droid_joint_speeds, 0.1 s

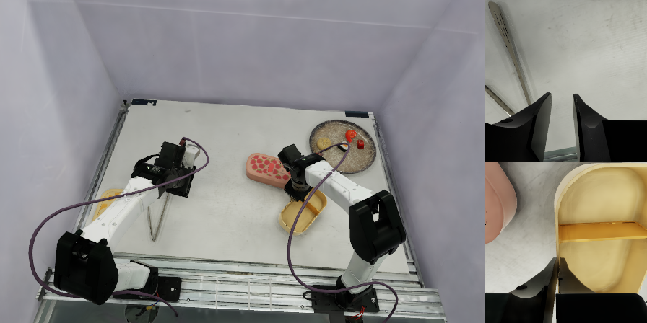R joints 28 104 75 -54 18 68, 311 -157 60, 25 -22 -94, -65 -76 0, 3. L joints -16 76 58 -42 0 0, 291 224 121, 48 -13 -87, -26 -96 0, 25. Camera -123 32 950, 54 0 -84, 5 -100 3

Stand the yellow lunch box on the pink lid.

[0.00, 0.01, 0.01, 0.01, 0.00, 0.00, 1.00, 0.00, 0.00, 0.00, 0.00, 0.00, 0.00, 0.69]
